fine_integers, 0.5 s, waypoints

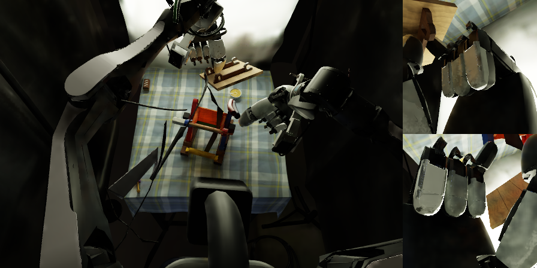R 353 -83 204, 27 90 -34, -56 43 71, 31, tips 44 101 68, 46 43 73, 24 75 6, 38 73 -9, 50 73 -26. L 522 -9 212, -19 -72 -67, 77 31 -55, 5, tips 39 -87 68, 39 -55 70, 23 -73 11, 38 -73 -4, 48 -73 -18. Camera -12 25 755, 50 1 -86, 3 -100 1
35270,-8337,20411,-4707,21478,13492,3142,4449,10107,6775,4597,4339,7330,2389,7546,556,3817,7286,-876,4966,7268,-2598,52184,-870,21236,12809,23789,-11736,475,3908,-8730,6842,3876,-5508,7012,2291,-7270,1125,3816,-7256,-354,4759,-7308,-1830

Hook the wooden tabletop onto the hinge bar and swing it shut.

35396,-8097,22080,-10699,19549,9128,3734,4453,10022,6758,4596,4423,7307,2389,7546,555,3816,7286,-878,4962,7267,-2602,52184,-861,21219,12808,23794,-11735,0,3908,-8731,6842,3876,-5508,7012,2297,-7271,1133,3818,-7256,-351,4759,-7308,-1830
